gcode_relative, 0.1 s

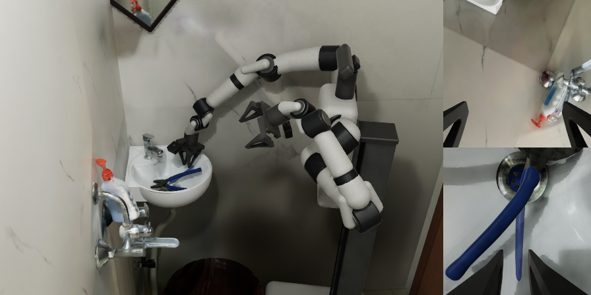R 537 -99 -25, 13 22 -97, 85 -53 -1, 24. L 277 245 363, 79 -2 -62, -30 86 -41, 89. Camera 159 1513 1181, 12 -82 -56, -99 -15 0

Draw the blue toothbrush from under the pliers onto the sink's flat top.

T1 G91 G1 X-0.2 Y1.2 Z0.3 A0.3 B0.3 C0.1 S23.9
